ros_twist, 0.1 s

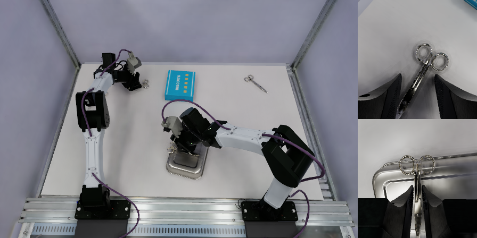R 232 24 70, 16 62 -77, 93 -35 -8, 12. L 622 244 19, 50 -66 -57, -80 -59 -1, 47. Camera -180 18 965, 52 1 -85, 1 -100 -1

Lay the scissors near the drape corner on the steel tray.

right_twist: {linear: {x: -0.011, y: 0.011, z: -0.020}, angular: {x: 0.03, y: -0.02, z: 0.11}}
right_gripper: {position: 0.000}
left_twist: {linear: {x: 0.000, y: 0.000, z: 0.000}, angular: {x: 0.00, y: 0.00, z: 0.00}}
left_gripper: {position: 0.047}
